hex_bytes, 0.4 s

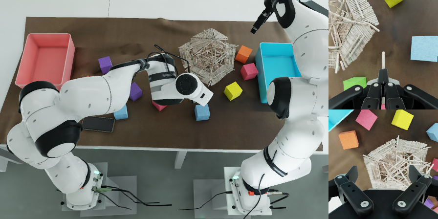R 411 859 760, -22 97 -9, -60 -21 -77, 88. L 142 1004 531, 20 89 41, 15 39 -91, 3. Camera 1197, 1 92 39, 100 -1 0

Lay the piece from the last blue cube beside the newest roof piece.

800800800800800800002AA378C9119987EB6BDFFF
